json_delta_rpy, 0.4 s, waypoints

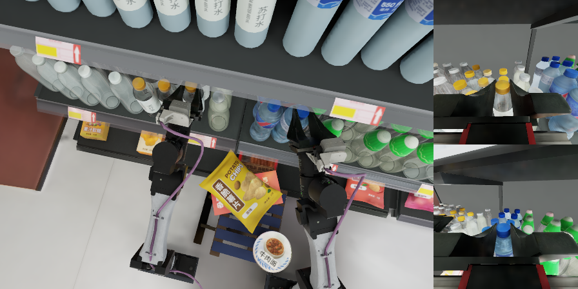R 496 -30 611, 87 32 38, 35 -94 0, 30. L 522 246 574, 94 -1 33, -1 -100 0, 33. Camera 218 113 1262, 23 5 -97, 22 -97 0

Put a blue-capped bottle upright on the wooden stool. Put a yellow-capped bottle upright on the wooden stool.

{"right": {"position": {"x": -3.8, "y": -1.8, "z": 3.1}, "rotation": {"roll": 0.1, "pitch": -0.3, "yaw": 0.0}, "grip": 0.04}, "left": {"position": {"x": -9.1, "y": -0.1, "z": 9.7}, "rotation": {"roll": 0.0, "pitch": -1.2, "yaw": 0.0}, "grip": 0.07}}
